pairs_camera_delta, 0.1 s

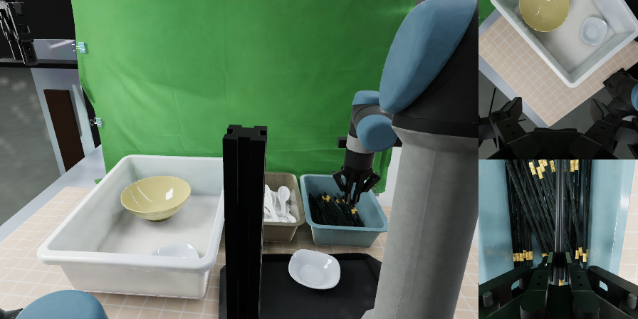R 324 109 910, 0 90 44, 100 3 -7, 12. L -418 -197 617, 2 90 44, 67 32 -67, 85. Camera 630, 0 -90 -44

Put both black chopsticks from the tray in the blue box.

R: position x=-2 y=+2 z=+20 rotation rx=+0.0 ry=+1.4 rz=+0.7 grip=-12 | L: position x=+0 y=+0 z=+0
